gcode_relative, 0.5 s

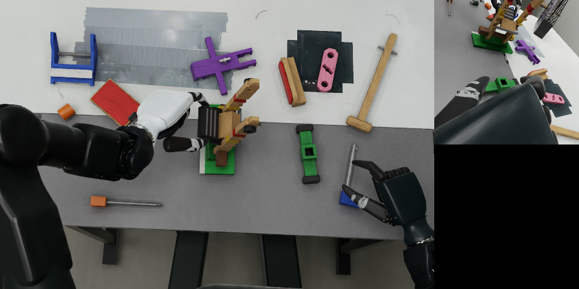R 356 -223 125, 48 80 -35, 83 -30 47, 42, tips -10 63 197, -4 121 196, -15 81 136, -37 91 130, -58 103 126. L 455 58 120, 0 -78 -63, 100 0 0, 60, tips 14 41 183, 25 151 188, 33 95 136, 54 101 128, 77 112 122. Camera 129 26 1140, 26 1 -96, 3 -100 0

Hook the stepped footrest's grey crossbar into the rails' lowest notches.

T1 G91 G1 X0.0 Y0.0 Z0.0 A0.0 B0.0 C0.0 S48.7
T2 G91 G1 X-0.3 Y0.6 Z-1.8 A0.1 B0.2 C0.1 S14.5
